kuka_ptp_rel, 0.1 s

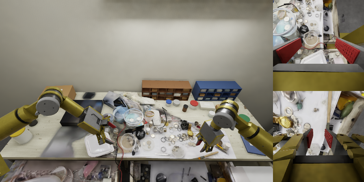R joints -69 69 -134 108 30 -106 -55, 418 -369 68, 1 0 -100, -97 -25 -1, 32. L joints -124 -68 145 -111 -57 78 25, 418 122 188, 0 -57 -82, -100 0 0, 83. Torso joints 268. Base. Camera 58 -2 808, 75 1 -66, 1 -100 0

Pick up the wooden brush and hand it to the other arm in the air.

R: PTP_REL {A1 -1.51, A2 -2.37, A3 3.01, A4 0.70, A5 1.18, A6 0.59, A7 -2.88}
R: GRIP(34.3)
